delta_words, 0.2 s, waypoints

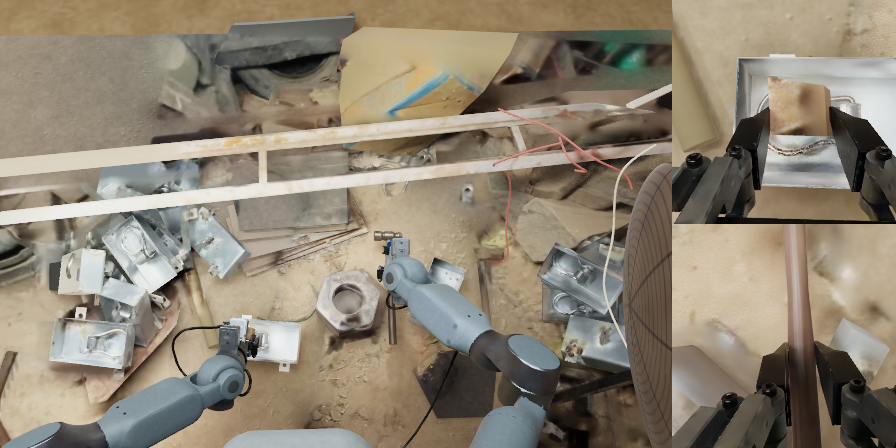R 176 1491 489, 0 94 34, 100 0 0, 18. L -206 1462 309, 3 87 49, 100 0 -5, 38. Camera 1546, 2 92 39, 100 -2 0

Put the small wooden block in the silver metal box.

R right 0 close 18 L left 2 down 1 near 8 cw 1 close 20
